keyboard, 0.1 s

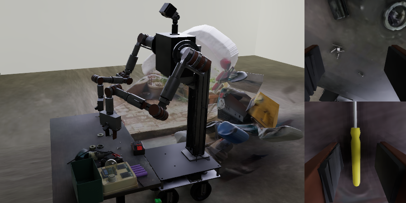R -402 856 2034, -1 100 0, -10 0 100, 32. L -254 782 1530, 0 100 0, -77 0 63, 56. Base. Camera 873, 0 34 94, 100 0 0

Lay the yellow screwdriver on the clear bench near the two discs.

R> x15 L> x1 B 0 0 -0.1
